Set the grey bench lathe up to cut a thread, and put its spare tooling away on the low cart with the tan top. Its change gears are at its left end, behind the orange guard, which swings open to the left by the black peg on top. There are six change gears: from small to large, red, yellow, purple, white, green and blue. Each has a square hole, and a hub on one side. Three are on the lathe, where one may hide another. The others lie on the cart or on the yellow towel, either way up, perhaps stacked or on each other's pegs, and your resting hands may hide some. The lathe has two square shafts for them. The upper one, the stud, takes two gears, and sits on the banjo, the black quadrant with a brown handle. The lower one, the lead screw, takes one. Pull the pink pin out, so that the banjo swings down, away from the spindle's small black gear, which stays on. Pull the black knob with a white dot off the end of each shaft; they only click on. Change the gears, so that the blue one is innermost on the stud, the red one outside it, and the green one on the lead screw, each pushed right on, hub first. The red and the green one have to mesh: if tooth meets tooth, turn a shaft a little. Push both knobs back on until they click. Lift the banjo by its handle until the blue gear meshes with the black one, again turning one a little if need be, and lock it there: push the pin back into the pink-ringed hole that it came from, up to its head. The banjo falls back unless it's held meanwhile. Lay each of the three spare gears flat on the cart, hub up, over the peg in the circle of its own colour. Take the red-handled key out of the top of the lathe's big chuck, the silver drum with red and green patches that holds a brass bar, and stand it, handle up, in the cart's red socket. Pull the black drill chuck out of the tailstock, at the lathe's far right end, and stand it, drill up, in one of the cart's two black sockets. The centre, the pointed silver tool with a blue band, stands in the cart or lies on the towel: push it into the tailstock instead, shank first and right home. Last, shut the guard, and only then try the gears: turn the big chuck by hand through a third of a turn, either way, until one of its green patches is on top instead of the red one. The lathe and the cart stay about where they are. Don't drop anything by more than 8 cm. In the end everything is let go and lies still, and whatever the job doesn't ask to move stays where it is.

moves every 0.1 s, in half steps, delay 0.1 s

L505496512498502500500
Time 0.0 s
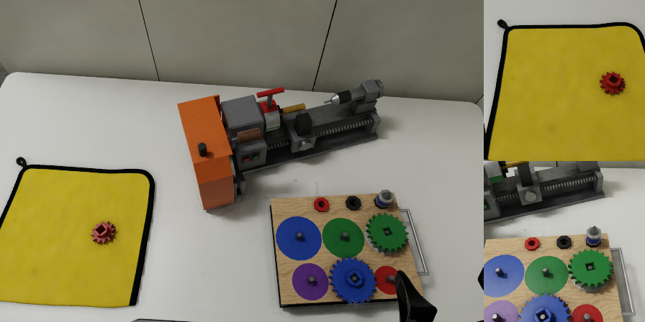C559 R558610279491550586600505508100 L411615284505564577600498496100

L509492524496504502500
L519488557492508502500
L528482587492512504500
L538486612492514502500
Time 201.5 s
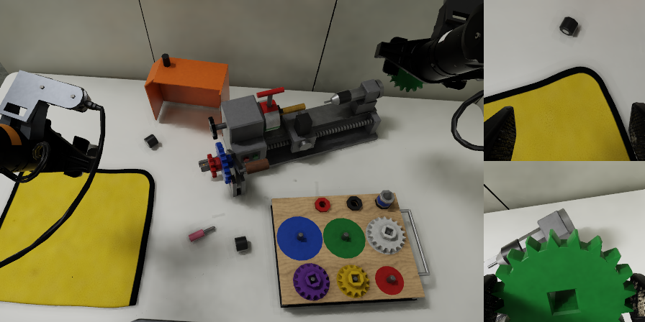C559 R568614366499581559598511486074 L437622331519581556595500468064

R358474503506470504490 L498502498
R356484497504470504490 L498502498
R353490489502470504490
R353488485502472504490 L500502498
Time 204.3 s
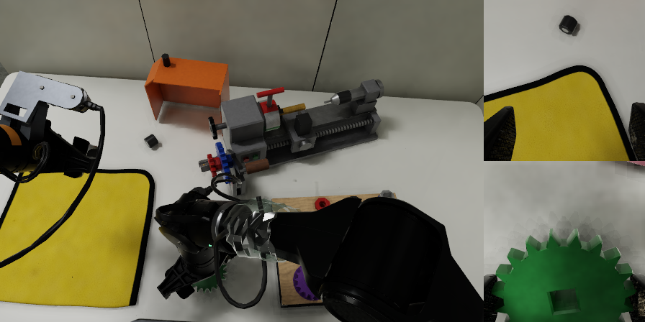C559 R483671294499600496573503568074 L437622331519581555595499468064

R500512504
R500506504
R500502504
R500500504
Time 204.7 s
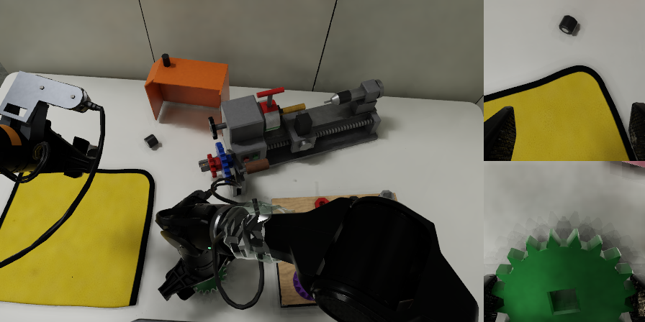C559 R482674294499600496573503568074 L437622331519581555595499468064

R502500504
R502500504
hold
R500500504
R500500504
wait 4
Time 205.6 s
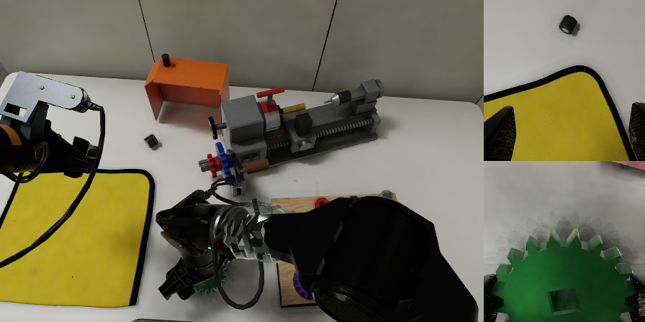C559 R483674295499600497573503568074 L437622331519581555595499468064

hold
hold
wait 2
R500500498498498500490
R500500498498498500519
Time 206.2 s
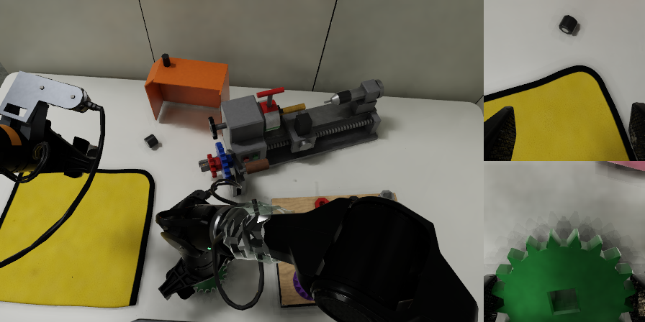C559 R483674295499600498573502568074 L437622331519581555595499468064

R500500498498500500519
R500500498498500500515
hold
hold
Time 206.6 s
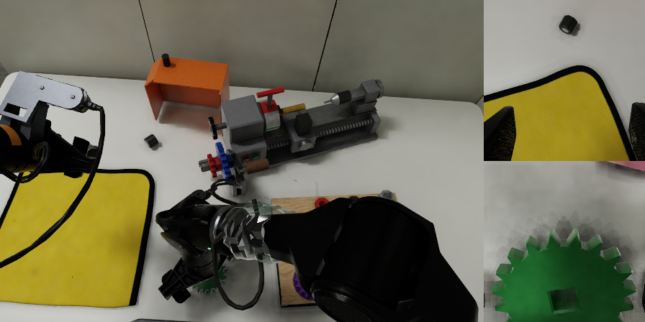C559 R483674295499600498573502568092 L437622331519581555595499468064

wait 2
R500488498 L508510496494496494500
R500476498 L518520491488492491500
R500446502 L539546482471482479507
R498418506 L557570473454472468507
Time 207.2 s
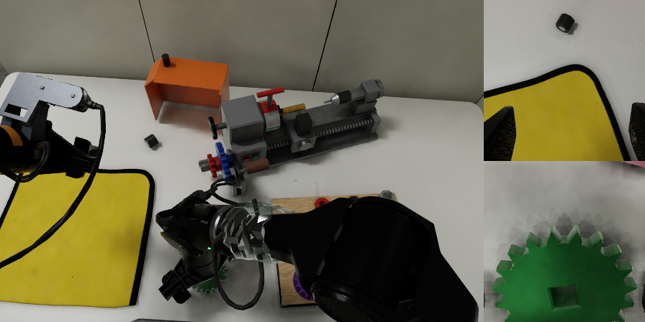C559 R483674294499600497573503568092 L437623331520581554595497469064

R515402529504506510500 L570582463442464463510
R535400552509514514500 L576582454438460463507
R566408579513522519500 L578578450436456465509
R593418594515530521500 L580572448436454469506
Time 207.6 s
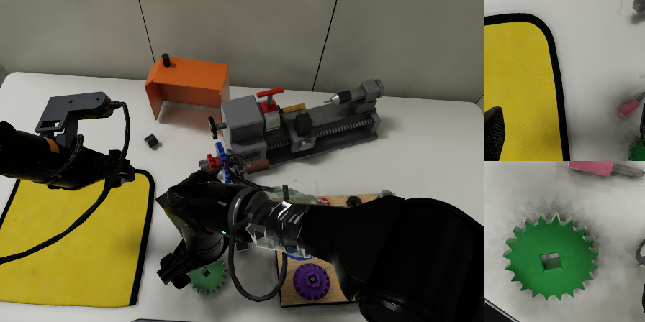C559 R485659299494600500576505565092 L448636324528591531596472495078

R611426593519532521500 L577568446435450473508
R614428588523532523500 L575564444433450477506
R618430576529530521500 L573560444433448481500
R621430568531530521500 L573556442433448483500
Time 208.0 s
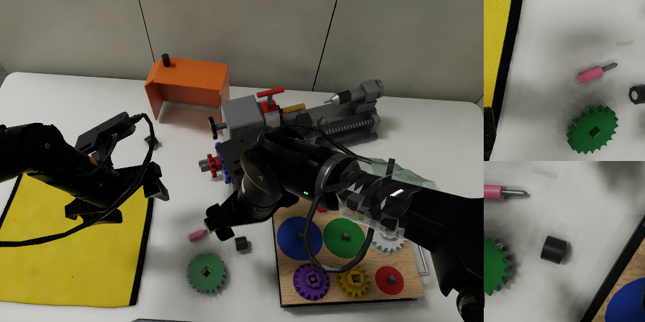C559 R504647314485598511586508551092 L460648315536593506587464534087

R625434558533532516500 L571554440433448487500
R629434550533532514500 L569550441433448491500
R628438536535532510500 L565548443434448495500
R629440526536532508500 L561544445436450499500
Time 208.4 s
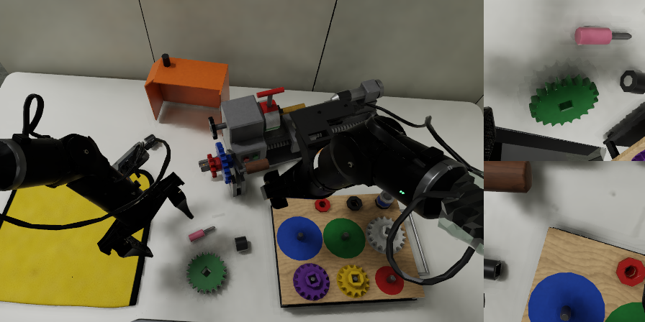C559 R522638322480594528592508537092 L469656307543589488571475565088

R625444514536532504500 L548532456450460500500
R620446506536530502500 L536522466464472502500
R592458501528524501500 L523512481478484501500
R566468499522516499500 L513506489488494501500
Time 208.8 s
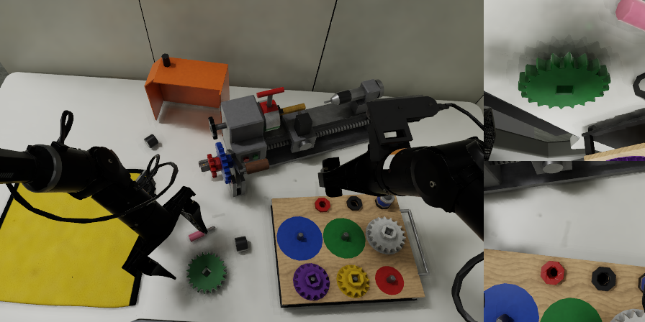C559 R546629324485585550598506519092 L477663300548584474551497586088

R534478500514510499500 L508502494494498500500
R516484503510504500500 L506502494
R506488506506502502500 L506502494
R506490506506502502500 L506502492
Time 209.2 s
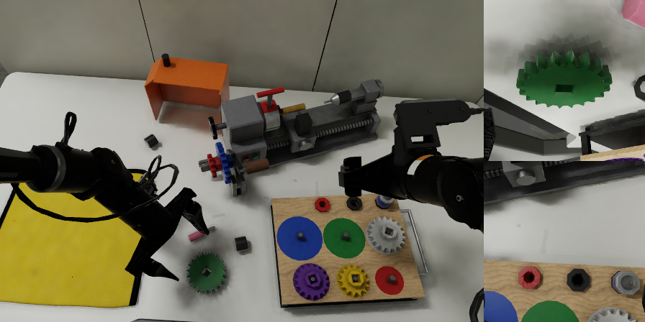C559 R551627324488583555599504515092 L478663300548583473550499587088

R504490504 L506502492
R504490504 L506502494
R504490504 L506502494
R504490504 L506502494
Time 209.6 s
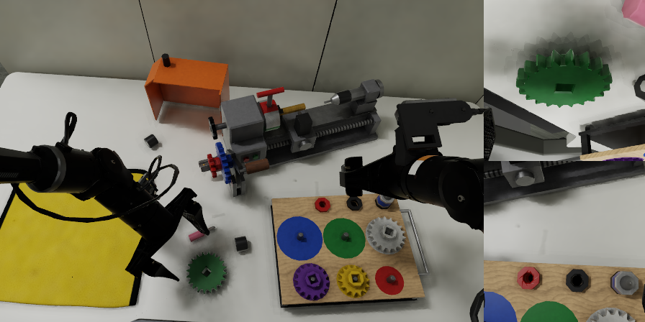C559 R551627324488582555599504515092 L478663300548583473550499587088

R504490504 L506502494
R504490506 L504502494
R502492504 L504502494
R500496502 L504502494
R500496502 L504502494
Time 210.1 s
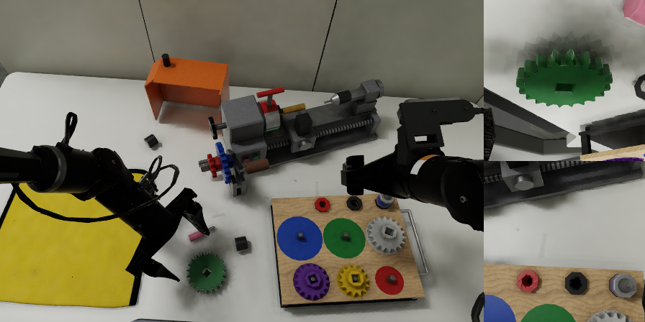C559 R552626324488581557599504514092 L478663300548583473550500587088

R500496502 L504502494
L504502494
L504502496
L502500496
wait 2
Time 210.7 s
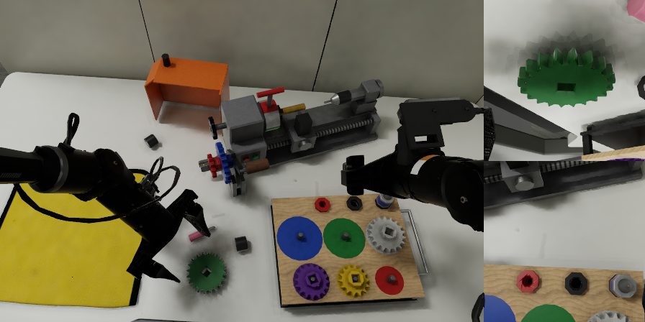C559 R552626324488581557599504514092 L478663299548583472550500587088

L506506496
L512514491
L519528487
L523536485
L521538487502502502500
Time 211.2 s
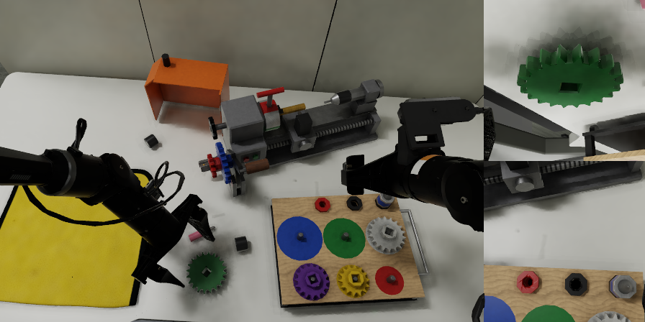C559 R552626324488581557599504514092 L480665297548582470550502587088

L515534489
L512530491
L510524498
L508522500
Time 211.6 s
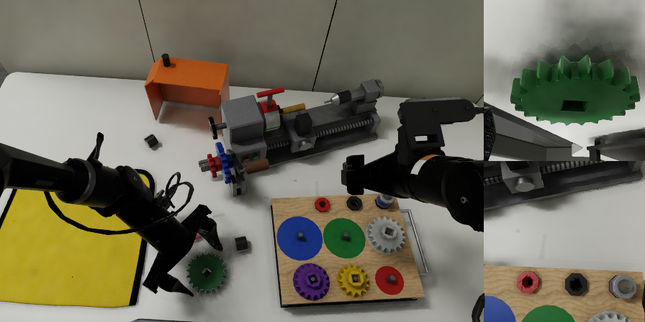C559 R552626324488581557599504514092 L483670295548582470550503586088

L508520500
L506514502
L506512502
L506514502
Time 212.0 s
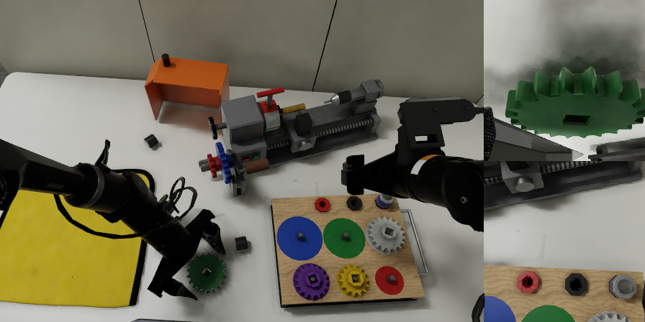C559 R552626324488581557599504514092 L485673294548582469550503587088

L506514502
L502510504
L500506506
L500504506
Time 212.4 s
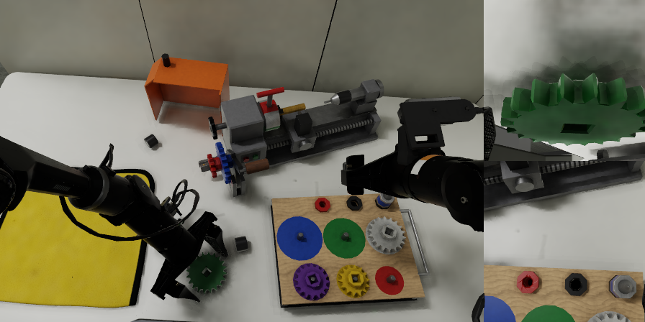C559 R552626324488581557599504514092 L486674293548582470550503587088

L498504506
L498504504
L498504504
L498504504
L498504504
L498504504
L498502504
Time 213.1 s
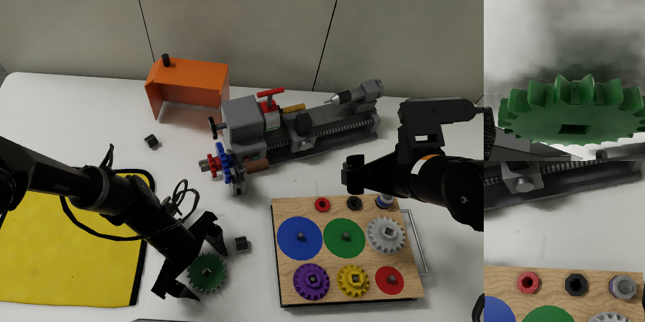C559 R552626324488581557599504514092 L486675293548583470550502587088

hold
hold
hold
hold
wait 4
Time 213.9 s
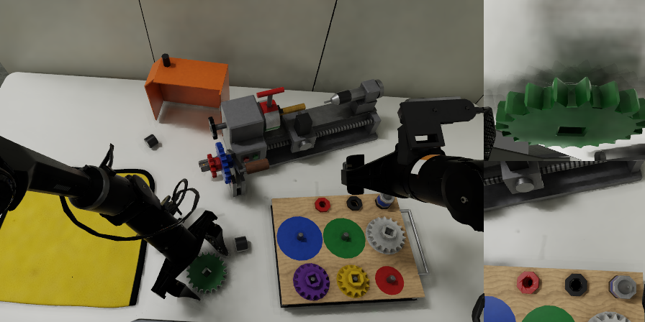C559 R552626324488581557599504514092 L486675294548583471550502587088

hold
L500502498500500500460
L500500500500500500460
L500500500500500500460
L500500500500500500460
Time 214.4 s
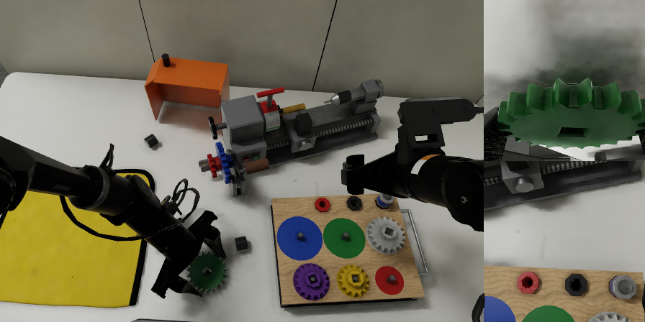C559 R552626324488581557599504514092 L486675294548583471550502587074

L500500498500500500460
L500498500
L502494500
L500466502
L498442504502502500490
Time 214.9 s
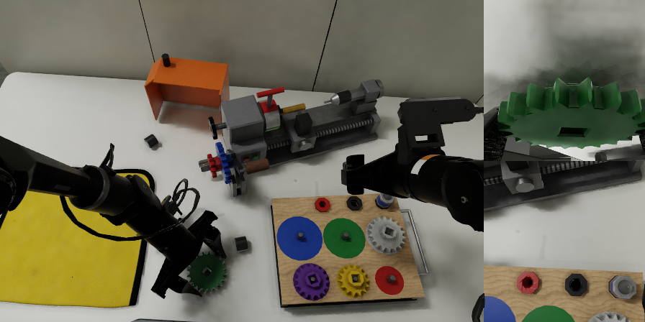C559 R552626324488581557599504514092 L486675294547583471550502586074

L479416521518516503490
L460402536532530508490
L437420569553544515490
L421446594569550521490
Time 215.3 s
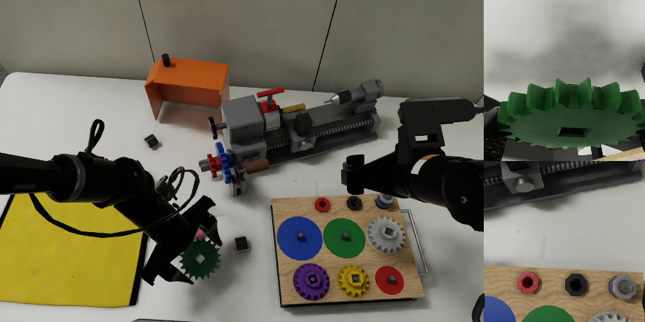C559 R552626324488581557599504514092 L484664297544586475557494582074

L427474596567546519490
L440490591561542515490
L452500590559542513490
L454506590561546513490
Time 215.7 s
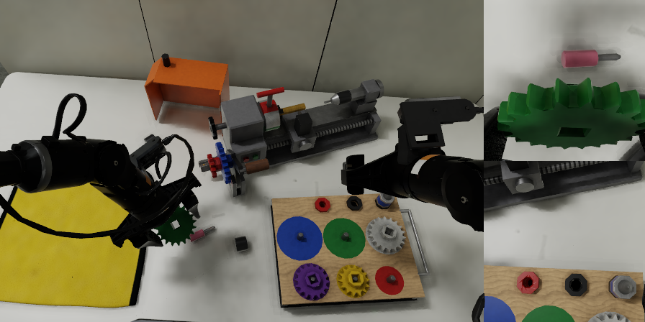C559 R552626324488581557599504514092 L471658313529596499580476554074

L456506588561550515490
L460502588563554515490
L466496586561558517490
L470494582561560519490
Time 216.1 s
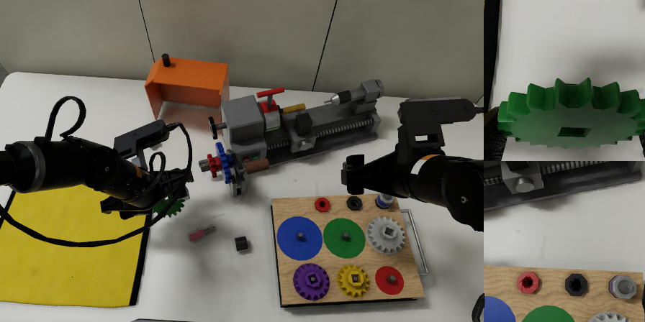C559 R552626324488581557599504514092 L465659326526594523593470519074

L476490575559562521490
L479488571559562523490
L487482563557562525490
L493478558557562525490
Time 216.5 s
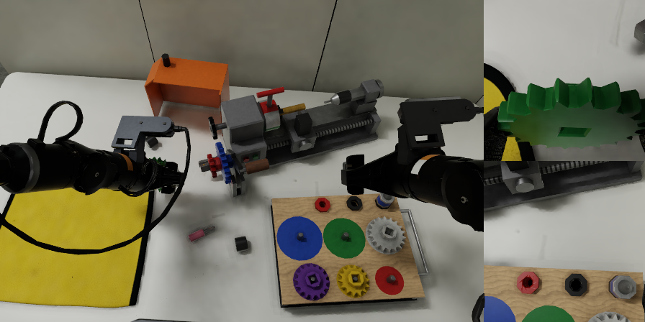C559 R552626324488581557599504514092 L462658338527586543595481477074

L500476550557562525490
L504474544557564525490
L512474533555562523490
L515474525553560521490
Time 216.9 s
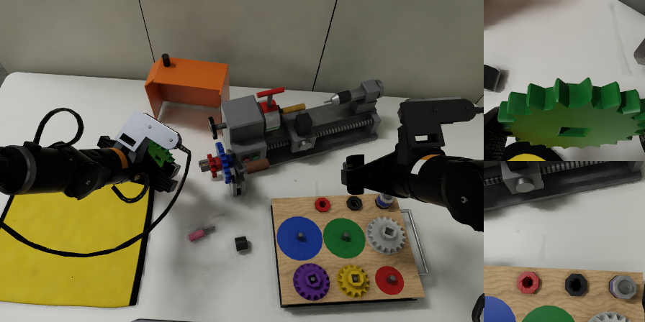C559 R552626324488581557599504514092 L462656345533576555583504445074

L521480517549556518490
L523486511547554516490
L530502505551558514490
L536516502555564513490
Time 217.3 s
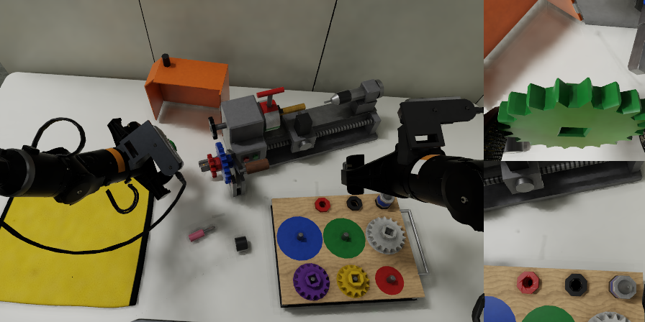C559 R552626324488581557599504514092 L464653348545565561558530425074

L536544492553558509490
L535566486548552504490
L521556485536534498490
L511536487528522495490
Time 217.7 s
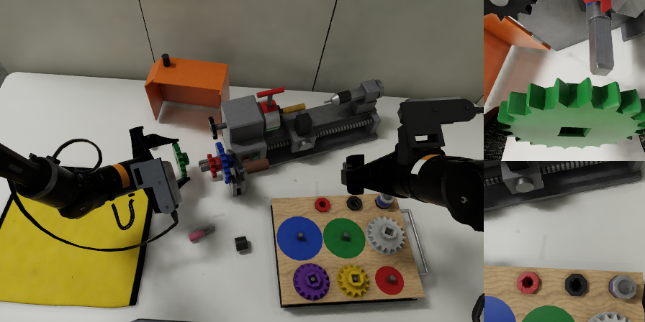C559 R552626324488581557599504514092 L471663347564551558526556422074

L504510494518510495490
L500498498510502496490
L498492500
L498494500
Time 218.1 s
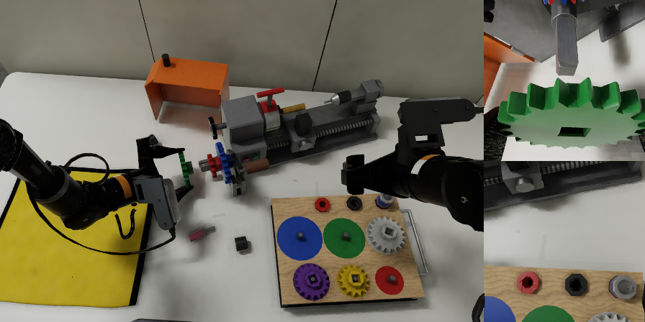C559 R552626324488581557599504514092 L472667346569545557521563425074

L496494500
L496494502
L496496502
L496494500
L496494502
L496494502
L496494502
L496494502
L496494502
L496496500
L496496500
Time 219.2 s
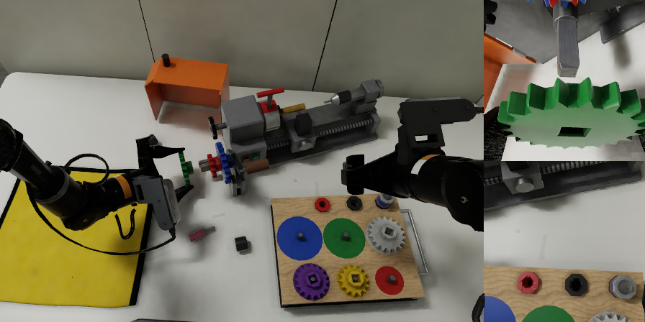C559 R552626324488581557599504514092 L472667346569544557521563425074

hold
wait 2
L500496502
L502494502498498496490
L506494504
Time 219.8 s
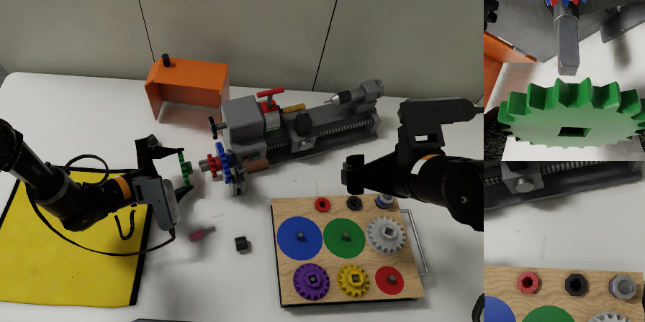C559 R552626324488581557599504514092 L472667346569544558522563426074

L510494504
L514494505
L518494507
L518494507
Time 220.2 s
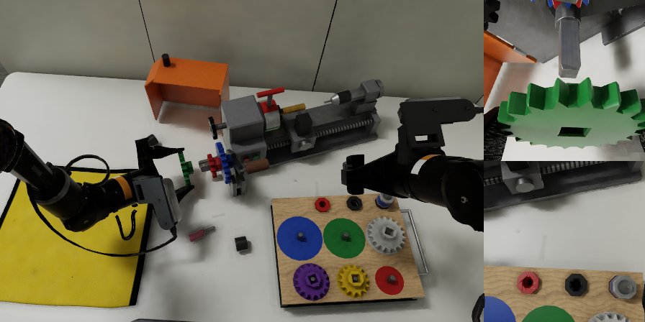C559 R552626324488581557599504514092 L473666346569544558524562425074

L514496505
L512498505
L510498506
L510498506
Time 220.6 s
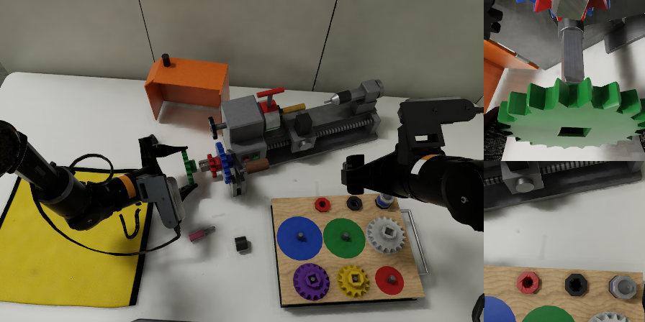C559 R552626324488581557599504514092 L474666346569543558524562425074

L510498504
L512498503
L512498503
L514500507
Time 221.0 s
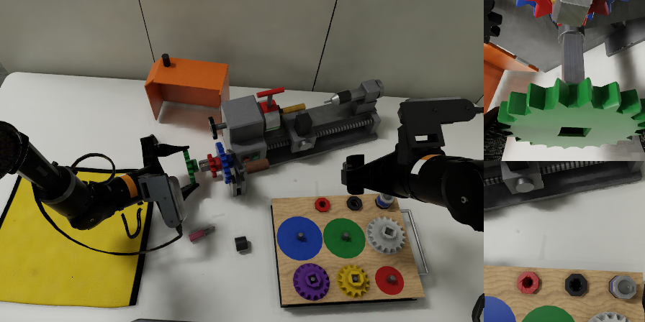C559 R552626324488581557599504514092 L475666346569543558524562425074

L518502509
L518502509
L522502507508502504490
L524498507516502503490
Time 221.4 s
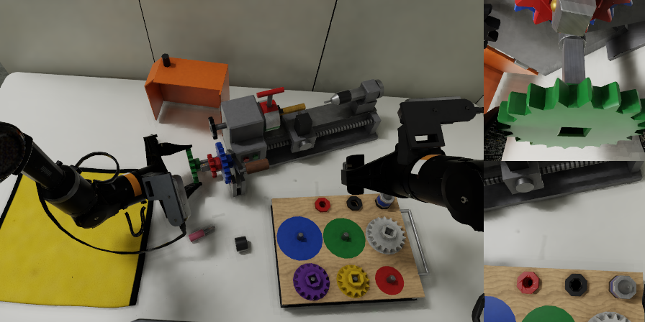C559 R552626324488581557599504514092 L476666347569544558524562425074

L524496507518502505490
L524494509520502505490
L526494509520502503490
L526494507518502503490
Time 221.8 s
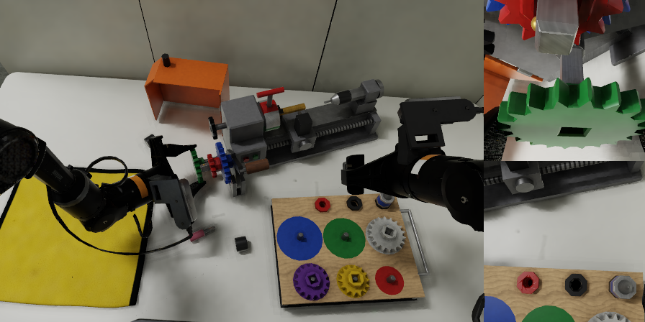C559 R552626324488581557599504514092 L478667348567541562522569431074

L526494507512502501490
L526494507506502502490
L526494507
L526496507
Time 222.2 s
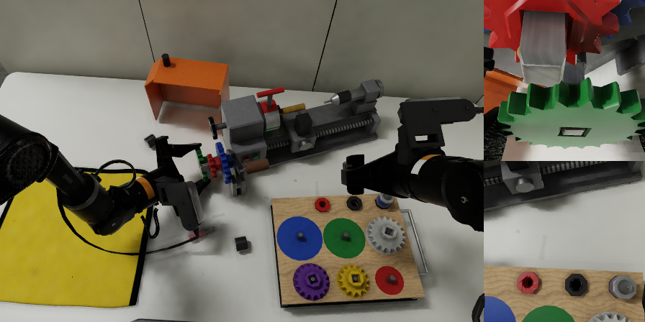C559 R552626324488581557599504514092 L481667349566538564521573435074

L528496507
L526496507
L526496507
L526496507
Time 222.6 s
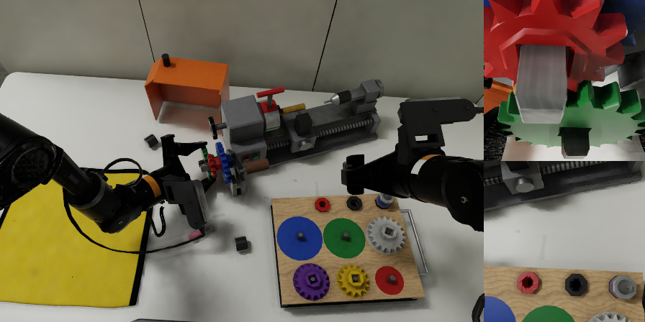C559 R552626324488581557599504514092 L483666350567538564521573435074

L522496507
L520496505
L522496505
L500500500500500500490
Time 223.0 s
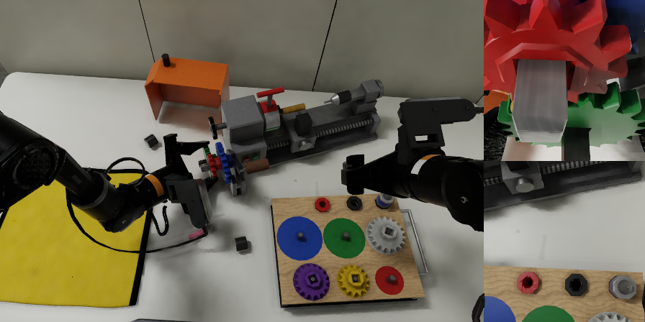C559 R552626324488581557599504514092 L484667350566539564521573435074

hold
hold
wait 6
L502500500500500500520
L502500500500500500520
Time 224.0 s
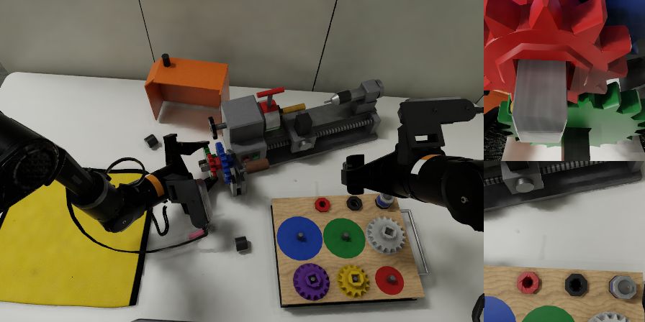C559 R552626324488581557599504514092 L484667350566539564521573435075

L502500500500500500516
hold
hold
hold
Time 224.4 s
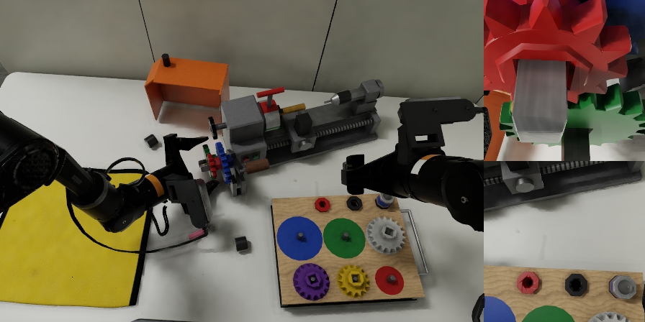C559 R552626324488581557599504514092 L484667350566539564521573435092

hold
L492496492
L483492483
L462480466498500498500
L446468453496500496500
L441458475481496481500
L448456497464492468500
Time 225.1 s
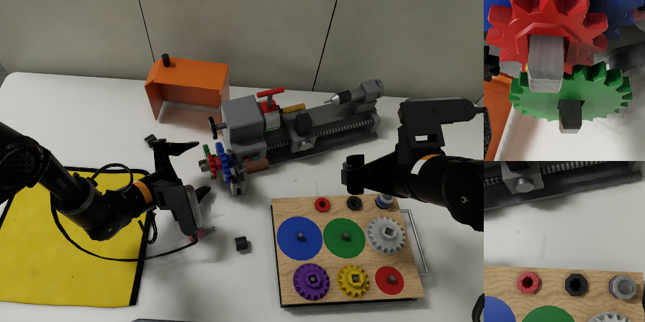C559 R552626324488581557599504514092 L479664345566539564522571433092

L439462527448486461500
L428476542438482461500
L408502553432476467471
L395520555433474471471
